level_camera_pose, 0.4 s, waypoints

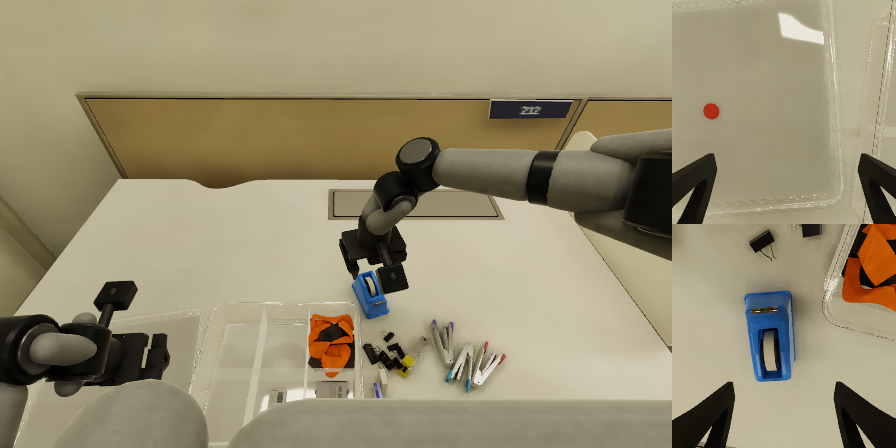R 67 521 397, 1 100 1, -97 1 -26, 63. L -322 535 224, -3 94 35, 100 1 7, 89. Base. Camera 653, 0 70 71, 100 0 0
R517630349501600501403501474063 L419634306497594535600501507089 B500500500

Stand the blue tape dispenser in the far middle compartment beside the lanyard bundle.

R519633353500600501404501471062
